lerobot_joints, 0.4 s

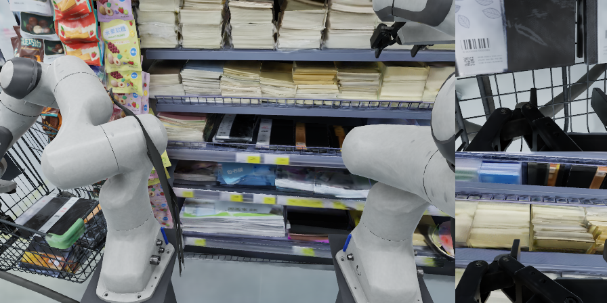R joints -5 -63 -7 -160 -4 128 -10, 352 -367 420, 51 -2 -86, 0 100 -2, 88. L joints 38 70 40 -93 -58 127 -54, 157 863 -139, -1 -21 -98, -35 -92 20, 60. Camera -527 -11 732, 81 10 -58, 9 -100 -5
{"right_j1.pos": -5.0, "right_j2.pos": -63.3, "right_j3.pos": -6.8, "right_j4.pos": -159.7, "right_j5.pos": -3.5, "right_j6.pos": 127.5, "right_j7.pos": -9.5, "right_grip.pos": 100, "left_j1.pos": 38.0, "left_j2.pos": 70.1, "left_j3.pos": 39.8, "left_j4.pos": -93.4, "left_j5.pos": -58.1, "left_j6.pos": 127.2, "left_j7.pos": -54.2, "left_grip.pos": 69}

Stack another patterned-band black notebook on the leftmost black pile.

{"right_j1.pos": -5.0, "right_j2.pos": -63.3, "right_j3.pos": -6.8, "right_j4.pos": -159.7, "right_j5.pos": -3.5, "right_j6.pos": 127.5, "right_j7.pos": -9.5, "right_grip.pos": 100, "left_j1.pos": 40.3, "left_j2.pos": 73.0, "left_j3.pos": 37.9, "left_j4.pos": -90.1, "left_j5.pos": -61.3, "left_j6.pos": 130.7, "left_j7.pos": -53.9, "left_grip.pos": 69}
